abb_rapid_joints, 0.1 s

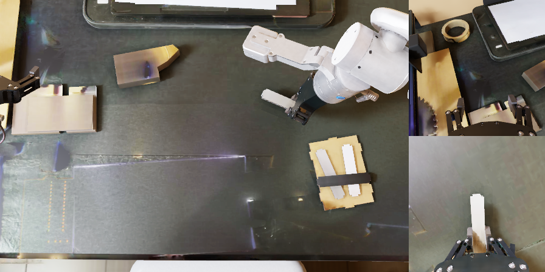R joints 83 42 -108 -92 64 51 19, 434 -127 34, 10 23 -97, 91 -42 -1, 17. L joints 3 11 -24 -116 23 53 -58, 458 335 136, 78 -18 -60, -24 -97 -3, 71. Camera 151 15 856, 27 2 -96, 1 -100 -2
T_ROB_R: MoveAbsJ [82.5,42.5,-107.8,-91.7,64.2,50.8,19.0], vmax, fine, tool0;
T_ROB_R: g_MoveTo 17.5;
T_ROB_L: MoveAbsJ [2.7,10.7,-24.1,-116.1,22.8,52.9,-57.5], vmax, fine, tool0;
T_ROB_L: g_MoveTo 70.6;

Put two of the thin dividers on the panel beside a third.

T_ROB_R: MoveAbsJ [87.9,46.9,-113.9,-96.1,57.9,45.8,26.5], vmax, fine, tool0;
T_ROB_R: g_MoveTo 1.7;
